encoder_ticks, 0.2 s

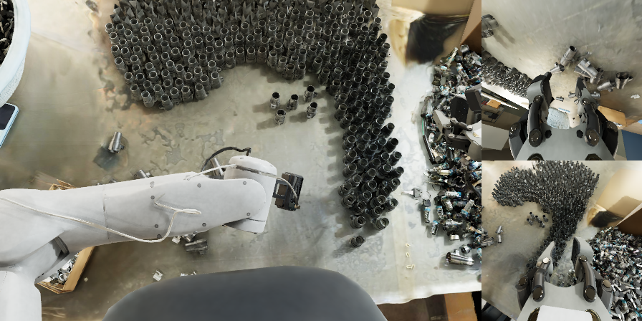R joints 69 -64 -122 -112 29 -24 -43, 472 -390 244, 80 34 -50, 40 -92 0, 31. L joints 6 -79 3 -93 37 -21 -86, 404 -4 92, 32 8 -94, -91 29 -29, 41. Camera 181 -8 935, 31 -2 -95, -6 -100 0
2837,1317,658,773,2383,1774,1564,31,2121,1148,2088,986,2466,1803,1075,41

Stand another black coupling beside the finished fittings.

2837,1317,658,773,2383,1774,1564,31,2092,1089,2136,1048,2433,1741,1082,40
